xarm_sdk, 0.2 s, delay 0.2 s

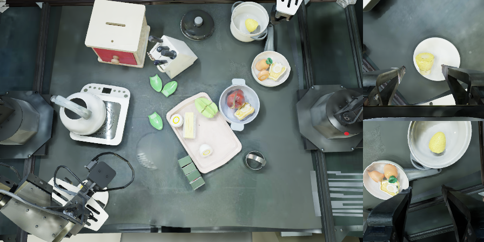R 271 -285 143, 3 1 -100, 95 -33 2, 41. L -205 252 62, 17 22 -96, -60 -75 -27, 59. Camera -141 -11 708, 20 -1 -98, -2 -100 1
right.set_servo_cartesian([271.2, -285.3, 143.1, 178.8, -1.0, 71.0])
right.set_gripper_position(593)
left.set_servo_cartesian([-204.8, 251.6, 62.3, -164.0, 0.4, -38.8])
left.set_gripper_position(850)

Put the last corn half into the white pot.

right.set_servo_cartesian([269.6, -288.7, 139.3, 179.2, -0.4, 70.9])
right.set_gripper_position(588)
left.set_servo_cartesian([-199.8, 263.3, 25.4, -165.1, 0.5, -38.8])
